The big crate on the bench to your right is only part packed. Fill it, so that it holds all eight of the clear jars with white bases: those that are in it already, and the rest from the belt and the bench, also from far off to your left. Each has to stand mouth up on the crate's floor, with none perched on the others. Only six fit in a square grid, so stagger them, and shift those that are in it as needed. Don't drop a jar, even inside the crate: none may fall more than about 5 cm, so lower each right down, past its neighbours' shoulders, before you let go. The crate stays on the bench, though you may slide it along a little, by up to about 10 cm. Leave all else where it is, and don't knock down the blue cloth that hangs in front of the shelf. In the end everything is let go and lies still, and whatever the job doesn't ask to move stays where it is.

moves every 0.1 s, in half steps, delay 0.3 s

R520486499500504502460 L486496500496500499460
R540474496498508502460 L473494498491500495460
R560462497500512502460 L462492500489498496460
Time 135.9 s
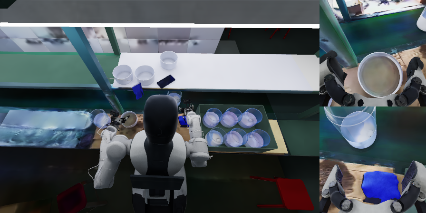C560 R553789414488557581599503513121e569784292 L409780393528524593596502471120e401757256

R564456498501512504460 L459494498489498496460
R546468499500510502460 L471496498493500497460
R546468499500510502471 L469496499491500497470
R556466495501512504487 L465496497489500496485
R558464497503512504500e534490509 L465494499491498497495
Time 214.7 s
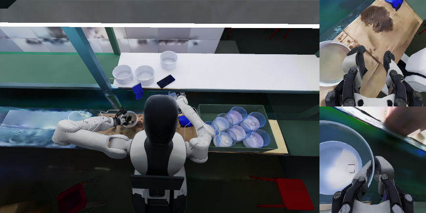C560 R548786452512553584589456514004e586764335 L434775372575555535558471424033e371673309

R527496439509492503497
R529486437509490503497
R530486443509492503497
R532478446507492503497e546476434
R534470446507492503497
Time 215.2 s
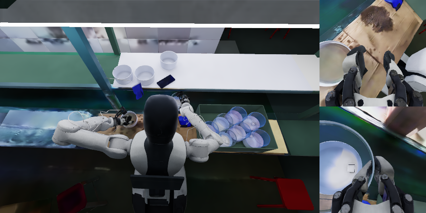C560 R554784437503545589589458518004e600763319 L434775372575555535558471424033e371673309

R533466450507492503497
R541448449501492504497
R552426443497490505497
R559402448498490502497
R557404453496490501497
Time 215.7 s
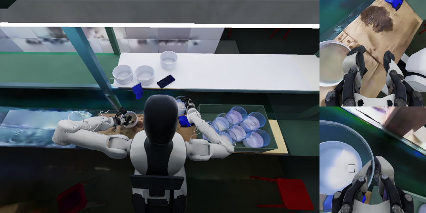C560 R562777423494543590589462524004e613752304 L434775372575555535558471424033e371673309

R554406457496490501497
R561404450492492503497e474558421
R577388450496498503497e470564436
R583380459500502502497
R579400472502504498497
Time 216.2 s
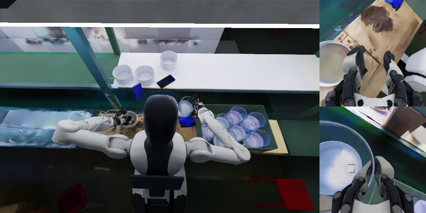C560 R573756411484548586587466536004e621736291 L434775372575555535558471424033e371673309

R582414483503506493497
R584442491503508491497
R580464496502508490497
R568480496500508490497
R568486497500508490497
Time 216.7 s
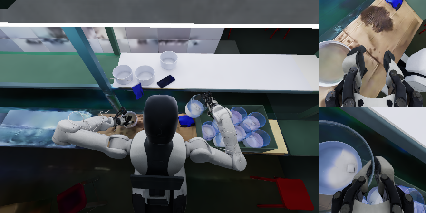C560 R592734404487550586587463534003e618743285 L434775372575555535558471424033e371673309

R568492497500508490497
R566496498498508490497
R540498498499504494497
R534498499499504496497
R534498499499504494497
